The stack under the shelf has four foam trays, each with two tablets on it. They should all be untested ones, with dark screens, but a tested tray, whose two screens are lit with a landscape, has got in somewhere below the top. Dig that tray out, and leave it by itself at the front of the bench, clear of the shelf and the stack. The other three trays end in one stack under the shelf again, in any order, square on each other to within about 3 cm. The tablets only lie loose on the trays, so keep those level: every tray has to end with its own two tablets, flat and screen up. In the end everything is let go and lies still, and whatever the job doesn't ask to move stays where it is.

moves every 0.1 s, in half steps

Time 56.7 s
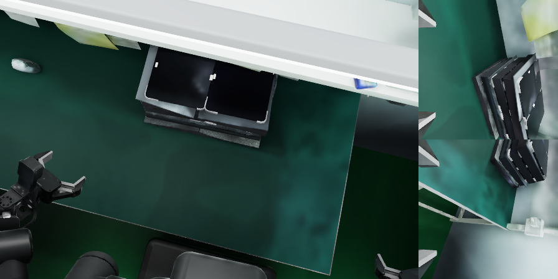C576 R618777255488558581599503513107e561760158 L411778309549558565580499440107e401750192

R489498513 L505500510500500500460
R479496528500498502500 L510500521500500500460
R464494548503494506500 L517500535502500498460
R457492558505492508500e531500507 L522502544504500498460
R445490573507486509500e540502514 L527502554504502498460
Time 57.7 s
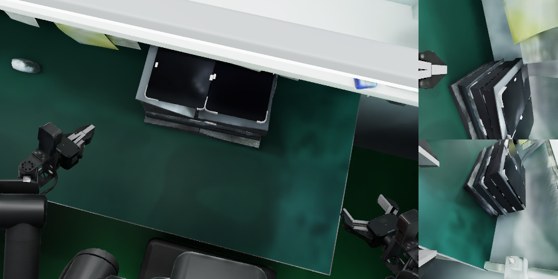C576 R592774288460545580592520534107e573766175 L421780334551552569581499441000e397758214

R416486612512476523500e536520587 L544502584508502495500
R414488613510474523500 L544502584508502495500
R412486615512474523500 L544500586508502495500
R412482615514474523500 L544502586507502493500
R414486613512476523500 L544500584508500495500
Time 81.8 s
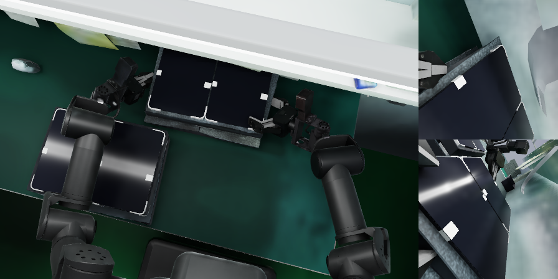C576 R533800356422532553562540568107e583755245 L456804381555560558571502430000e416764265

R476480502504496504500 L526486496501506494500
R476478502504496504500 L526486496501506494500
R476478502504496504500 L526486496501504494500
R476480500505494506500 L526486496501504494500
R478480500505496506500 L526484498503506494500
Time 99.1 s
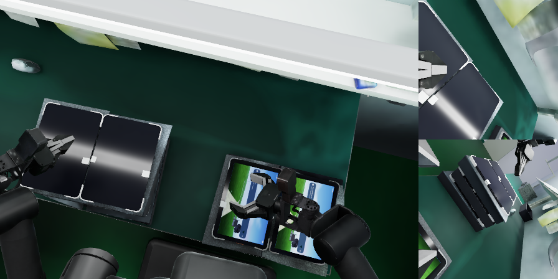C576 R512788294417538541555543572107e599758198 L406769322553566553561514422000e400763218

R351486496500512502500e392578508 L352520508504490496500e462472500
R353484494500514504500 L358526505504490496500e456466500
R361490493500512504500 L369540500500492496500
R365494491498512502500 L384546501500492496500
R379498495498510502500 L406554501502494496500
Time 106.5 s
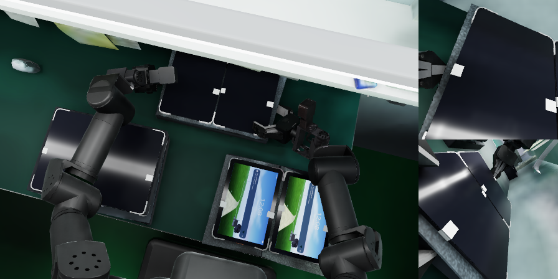C576 R539815356427534559568540561107e578756247 L463818384536586535509534406000e421753283

R476512502502496502500 L528516497499504494500
R480508500500496502500 L522510496498504496500
R484506498496496502500 L516508495496502498500
R494498499496498502500 L506498501496500500500
R502498500496502500500 L494496503
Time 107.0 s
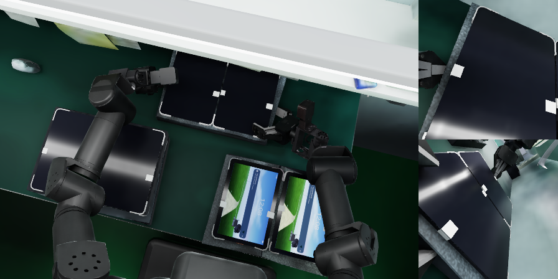C576 R539818356427536558568542561107e576756249 L463821384536587533509532406000e423753284

R516488495496500500500 L482486506498500500500
R529478491 L469476509496500500500
R524484494 L475480510
R506494497 L489490507
R496500496
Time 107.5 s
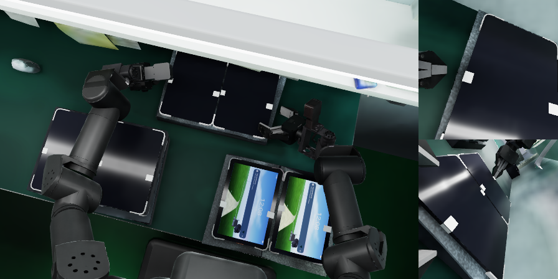C576 R543815355427537557568542560107e581755247 L459818385535588531508530405000e422751286

R496500498
R496500498
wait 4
R505490489 L483490494
R512480479 L465478487500498498500
R513470467 L440468480502494496500
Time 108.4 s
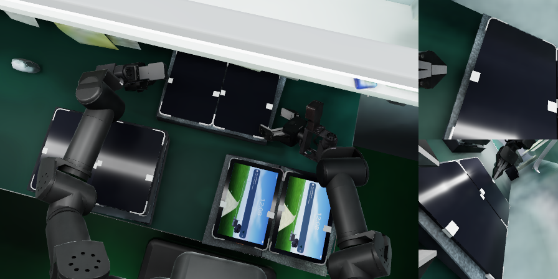C576 R543812352426537557568543560107e584756242 L454814383537588531510530405000e417751283

R502462458 L429462474501492492500
R483454447500498500500 L412458466501488486500
R472454442 L402452461502486484500
R454458438500496502500 L387452454502482482500
R442462435 L383450451502482478500
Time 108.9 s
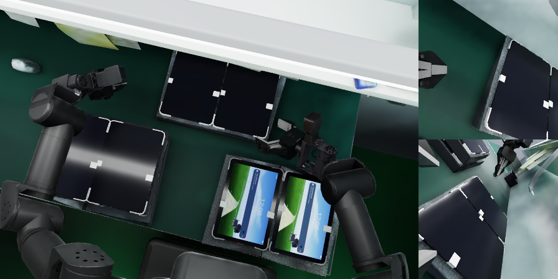C576 R537801339425536556567544560107e594758227 L432802374546581537525529408000e398750268

R425470433 L374454445502480476500
R415474430502496500500e489526447 L370456442504478476500
R401482429e475530450 L368466438504476474500
R393486432502496502500 L367472436504474474500
R385492430 L369484432501474472500
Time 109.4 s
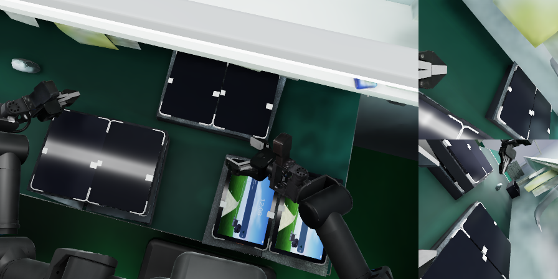C576 R514796323425535555566543562107e590764216 L401791360556566550549522416000e386748249

R381498429500496502500 L373492430501474472500
R375500431 L381504429501474472500
R375502433500496502500 L389510428502476474500
R378506437500494502500e431532474 L401524429502478476500
R382508441e429530476 L413532432502480476500
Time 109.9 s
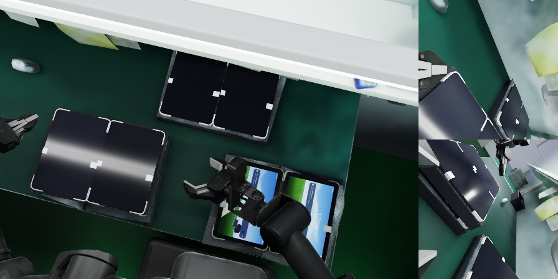C576 R484796307423535553564542564107e578771210 L374793342560551562568510427000e386751237

R390510446 L431544432500482478500
R397512449498496502500 L444550437500482482500
R410514456 L464554441501486486500
R420516463 L479556446501490488500
R439516472 L492548459499496494500
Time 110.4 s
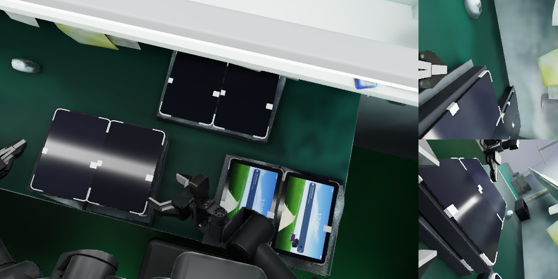C576 R463799298422534552562543565107e565775207 L364804328559543569576501435000e389755234

R452516476 L499538468
R477512488 L502522484
R491506495 L501512492
L502504500
L502504500
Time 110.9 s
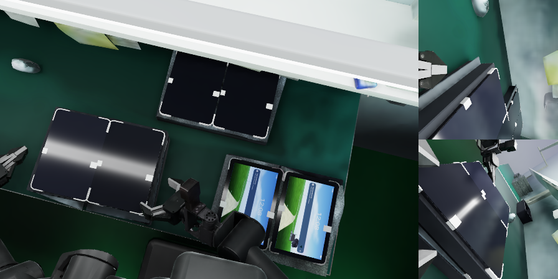C576 R457801295421534552562544565107e561775207 L364808324558542569576500436000e390756234

L502502500
L502502500
L502502500
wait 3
R488510503 L514502497
R476520506 L526502496
R464522505 L533510489
R460520506 L535514489
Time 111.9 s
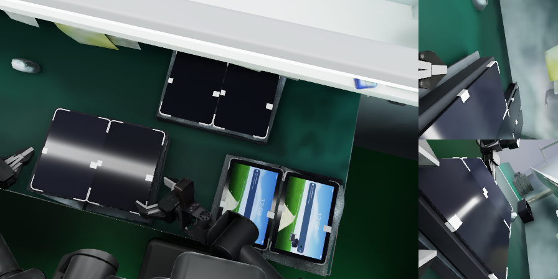C576 R452805296422535552563543565107e558776208 L369810324559542569576500435000e392757229

R460508506e485498530 L535512489
R464500503500498502500e491498531 L535504491
R474490500502496504500 L525502492500502498500
R479486492500496504500 L517504492500504498500
R481480494501496506500 L518498496500506498500
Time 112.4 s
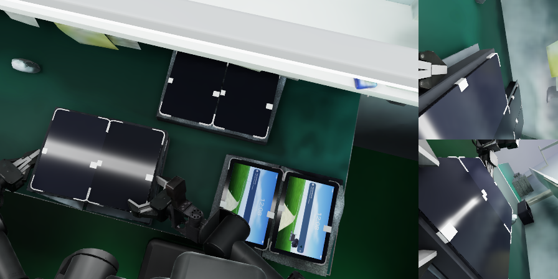C576 R448806297422534552562543565107e556775212 L374811322558542570577500436000e394759224

R480472496503496506500e508496519 L516494499502506498500
R479464494505496506500e512496523 L516484499504506498500
R481456492509494505500 L516474500508506497500
R479452490509496505500 L516470500510506497500
R479452492509496505500 L518472498508506497500
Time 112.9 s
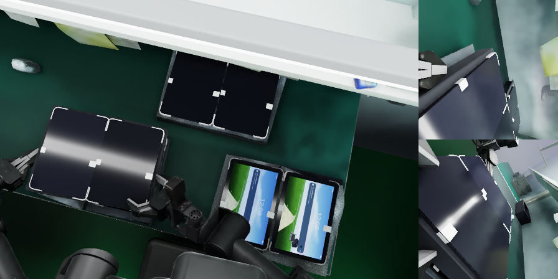C576 R448802298422533554563540566107e558775215 L374807323558540571577502436000e394759223

R479462490505494506500e505498512 L516482499504506498500
R479472490503494508500e503498512 L516492499502506498500
R479474488503496508500 L518496498502506498500
R479476488503496506500 L518494498502506498500
R479476488501494506500 L518494498502506498500
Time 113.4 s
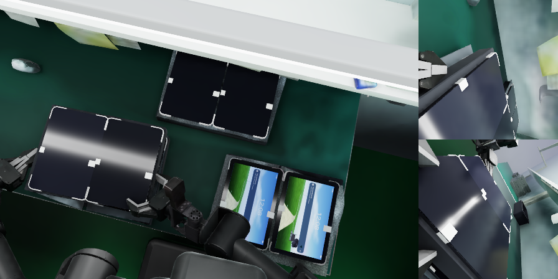C576 R448801298422533554563539567107e559774216 L374806322558539571577502436000e394759223

R481476488501494506500 L518494500502506498500
R481474490503496508500 L518496500504506498500
R479474490503496508500 L518496500504506498500
R479476490501494508500 L516496499502506498500
R479478488501494506500 L516496499502506498500
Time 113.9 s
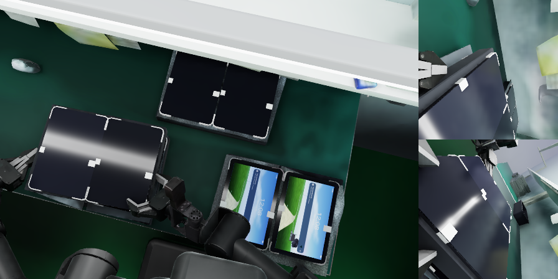C576 R448801298422532554563540567107e559774216 L374806323558539571577502436000e394759223

R479476488501494506500 L516496499502506498500
R479476490501496506500 L516496500502506498500
R479474490503496508500 L518494500502506498500
R479474490503496508500 L518494500502506498500
R479474490501496508500 L516494500502506498500
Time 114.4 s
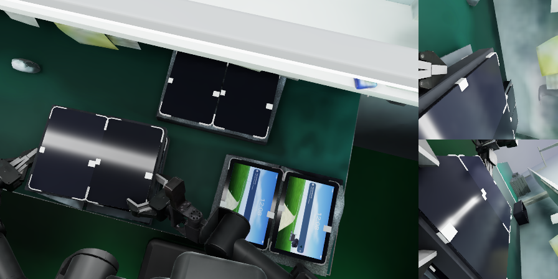C576 R448801298422532554563539567107e559774216 L374806322559539571577502436000e394759223

R479476488501494506500 L516496500502506500500
R479476490501494506500 L516496500502506500500
R479474490503496508500 L516496500502506498500
R479472490503496508500 L516494500502506498500
R479474490501494508500 L516494500502506500500
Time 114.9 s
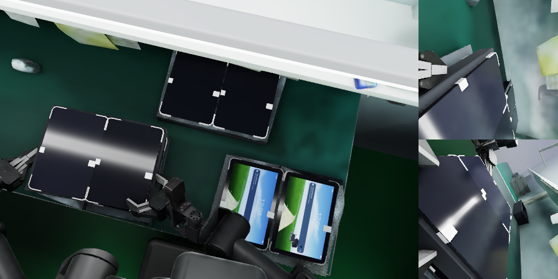C576 R448801298422532554563539567107e559774216 L374806322559539571577502436000e394759223

R479476490501494506500 L516494500502506500500
R494466499501494506500 L533486509502506498500
R507458505501494508500 L548478518502506498500
R528452523503496508500 L569474530504508498500
R541456530503496508500 L582478537502508498500
